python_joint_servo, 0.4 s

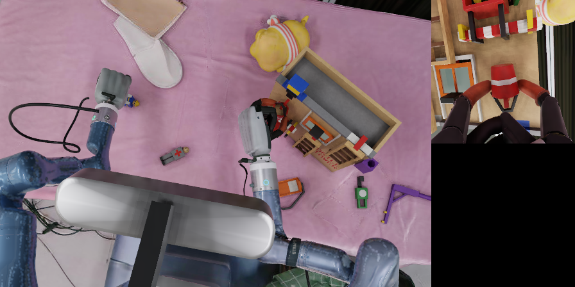R joints 48 -100 23 -97 -52 74 -130, 497 -135 212, 70 -66 -27, 70 71 10, 33, tips 28 103 116, 23 131 140, 4 69 73, -14 77 67, -32 79 67. L joints -68 -94 9 -70 4 56 49, 502 297 43, 2 24 -97, 100 -7 0, 43, tips -17 90 123, -3 127 150, 7 71 81, 25 77 72, 45 80 77. Camera 228 -36 1111, 18 4 -98, 20 -98 0
right.servo_j([0.834, -1.742, 0.407, -1.686, -0.902, 1.292, -2.264])
right.gripper.move(0.033)
right.move_thumb(0.028, 0.103, 0.116)
right.move_index(0.023, 0.131, 0.140)
right.move_middle(0.004, 0.069, 0.073)
right.move_ring(-0.014, 0.077, 0.067)
right.move_little(-0.032, 0.079, 0.067)
left.servo_j([-1.187, -1.632, 0.150, -1.217, 0.074, 0.980, 0.853])
left.gripper.move(0.043)
left.move_thumb(-0.017, 0.090, 0.123)
left.move_index(-0.003, 0.127, 0.150)
left.move_middle(0.007, 0.071, 0.081)
left.move_ring(0.025, 0.077, 0.072)
left.move_little(0.045, 0.080, 0.077)

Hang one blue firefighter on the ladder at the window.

right.servo_j([0.837, -1.732, 0.412, -1.668, -0.900, 1.273, -2.244])
right.gripper.move(0.000)
right.move_thumb(0.028, 0.102, 0.117)
right.move_index(0.023, 0.130, 0.140)
left.gripper.move(0.042)
